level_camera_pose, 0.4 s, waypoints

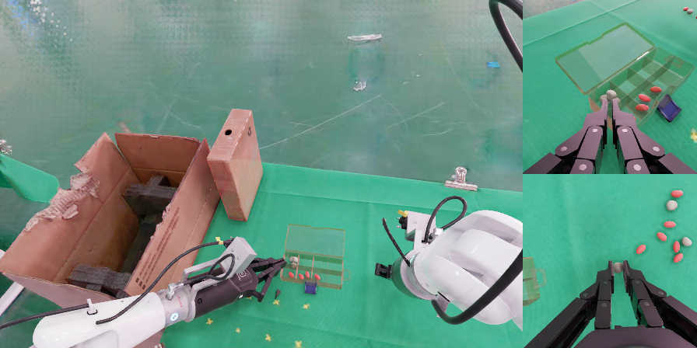R 210 687 277, 12 93 35, 95 0 -32, 13. L -41 685 324, 70 52 50, 58 0 -82, 4. Camera 725, -9 75 66, 99 12 0
R552672319512593535595500468013 L490671331570552550558500418004

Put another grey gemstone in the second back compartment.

R525667327491583555599504511000 L489673330570553549557500418003
